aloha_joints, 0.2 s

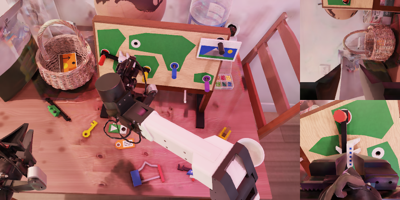R joints 49 124 106 -1 52 126, 484 53 259, 97 -6 -22, 19 -36 91, 12. L joints 4 22 23 -4 12 87, 262 288 266, 99 -13 -8, -9 -4 -100, 29. Camera 0 4 849, 52 -3 -85, -1 -100 3
[0.077, 0.389, 0.399, -0.073, 0.208, 1.526, 0.33, 0.860, 2.158, 1.842, -0.024, 0.903, 2.191, 0.14]

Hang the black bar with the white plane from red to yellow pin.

[0.077, 0.389, 0.399, -0.073, 0.208, 1.526, 0.35, 0.861, 2.161, 1.845, -0.024, 0.907, 2.192, 0.00]
